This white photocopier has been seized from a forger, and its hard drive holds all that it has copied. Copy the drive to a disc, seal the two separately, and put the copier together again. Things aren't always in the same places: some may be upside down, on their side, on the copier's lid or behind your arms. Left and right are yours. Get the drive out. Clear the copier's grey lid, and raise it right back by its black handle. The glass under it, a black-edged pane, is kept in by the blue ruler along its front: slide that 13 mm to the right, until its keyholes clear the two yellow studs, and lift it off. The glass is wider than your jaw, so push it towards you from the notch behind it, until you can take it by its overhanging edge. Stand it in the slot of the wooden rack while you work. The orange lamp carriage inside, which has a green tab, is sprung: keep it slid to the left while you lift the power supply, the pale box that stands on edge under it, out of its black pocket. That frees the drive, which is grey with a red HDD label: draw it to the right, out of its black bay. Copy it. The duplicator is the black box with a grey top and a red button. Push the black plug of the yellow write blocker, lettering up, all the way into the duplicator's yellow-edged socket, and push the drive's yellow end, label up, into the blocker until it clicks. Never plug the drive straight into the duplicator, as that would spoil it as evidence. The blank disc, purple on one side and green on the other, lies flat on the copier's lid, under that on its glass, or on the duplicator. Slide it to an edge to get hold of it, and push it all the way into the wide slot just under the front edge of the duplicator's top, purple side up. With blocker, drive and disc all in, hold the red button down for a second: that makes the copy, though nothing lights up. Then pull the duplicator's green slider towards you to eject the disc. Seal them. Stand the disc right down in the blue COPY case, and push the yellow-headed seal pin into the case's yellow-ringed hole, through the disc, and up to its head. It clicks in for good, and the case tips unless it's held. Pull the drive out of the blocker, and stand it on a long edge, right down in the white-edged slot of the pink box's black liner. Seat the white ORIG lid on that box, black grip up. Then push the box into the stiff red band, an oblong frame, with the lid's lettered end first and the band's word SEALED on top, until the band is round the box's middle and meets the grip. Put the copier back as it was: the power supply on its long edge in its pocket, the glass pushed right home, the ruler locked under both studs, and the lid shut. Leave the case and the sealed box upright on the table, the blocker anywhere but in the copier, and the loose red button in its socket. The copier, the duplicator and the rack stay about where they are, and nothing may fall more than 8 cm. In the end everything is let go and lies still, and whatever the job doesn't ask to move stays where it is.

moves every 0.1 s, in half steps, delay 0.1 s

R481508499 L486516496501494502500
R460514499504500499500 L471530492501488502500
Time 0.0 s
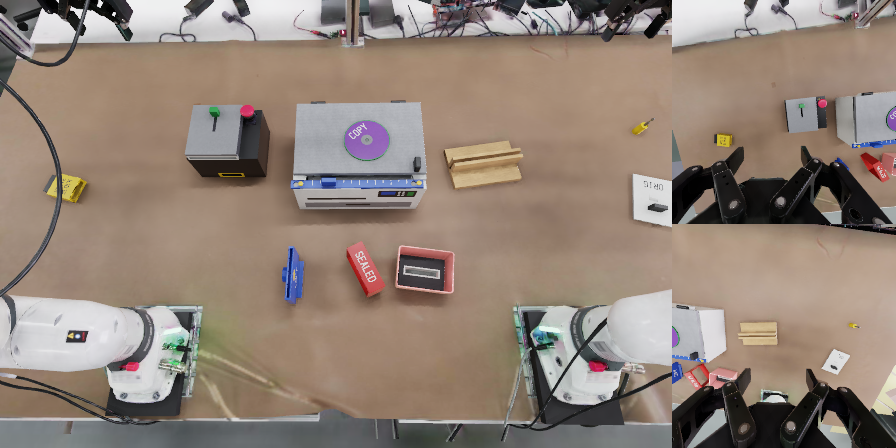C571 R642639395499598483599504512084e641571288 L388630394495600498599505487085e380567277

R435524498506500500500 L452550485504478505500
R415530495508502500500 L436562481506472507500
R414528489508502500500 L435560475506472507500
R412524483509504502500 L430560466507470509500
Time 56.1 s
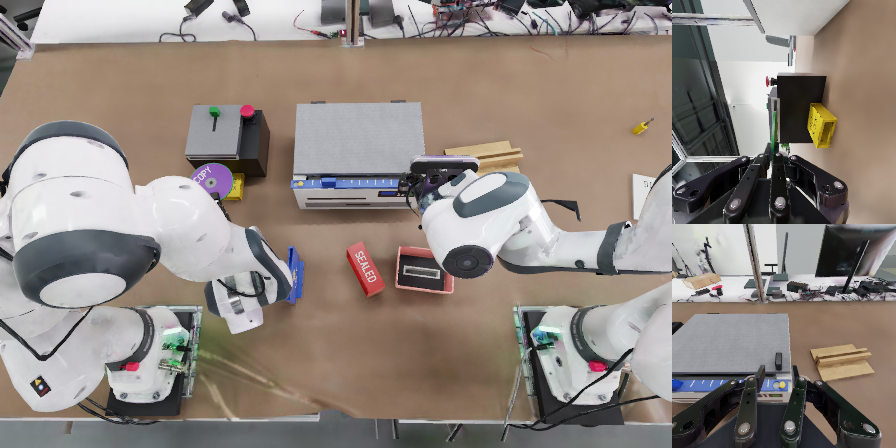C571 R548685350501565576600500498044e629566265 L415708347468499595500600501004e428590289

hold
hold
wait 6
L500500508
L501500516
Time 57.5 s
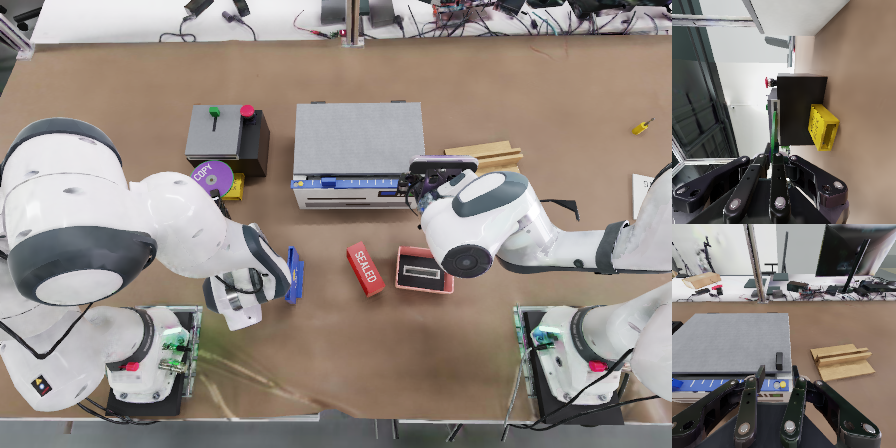C571 R547686350501565576600500498044e628567265 L416708349469500595499600500004e427589290

L502502558
L505504563
L507504567
L505504567
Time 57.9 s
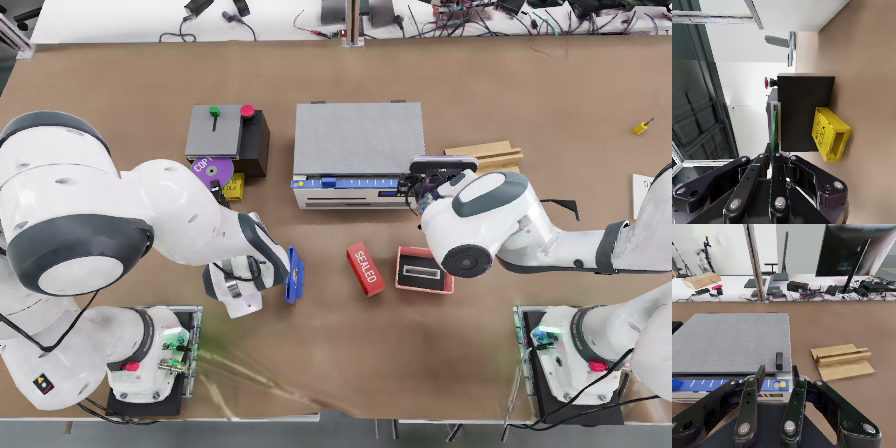C571 R547686350501565576600500498044e628567265 L415708356468500595499600500004e425588292

L504504551
L504504545
L505504540
L507504540
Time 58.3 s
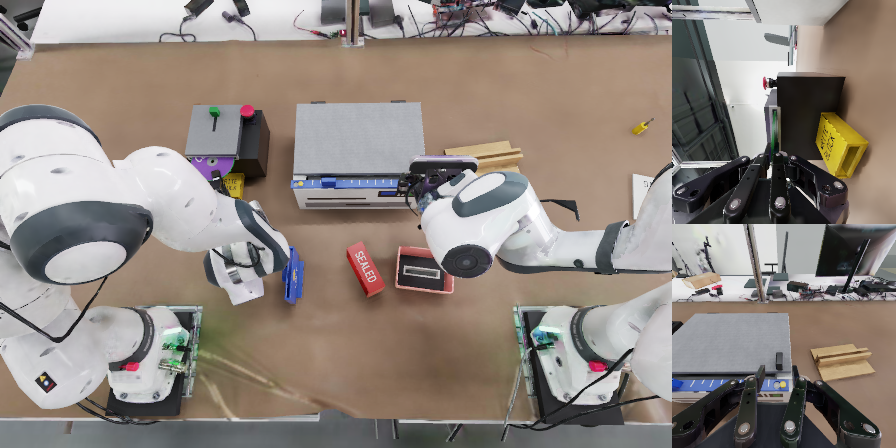C571 R547686350501565576600500498044e628567265 L415708363468500595499600500004e423588295

L507504538
L505504532
L504504530
L504504530
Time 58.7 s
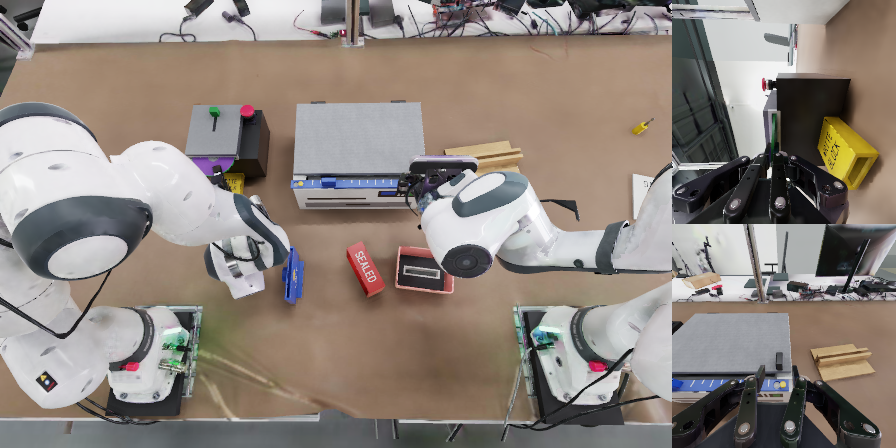C571 R547686350501565576600500498044e628567265 L415708366468500595499600500004e422588295

L505504532
L505504532
L504504528
L504504522
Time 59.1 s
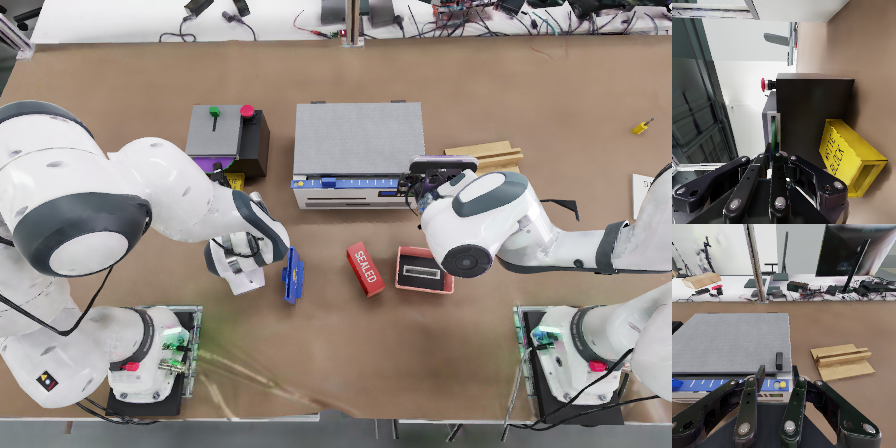C571 R547686350501565576600500498044e628567265 L415708369468500595499600500004e422588296

L505504517
L504504515
L504504515
L504504515
L504504513
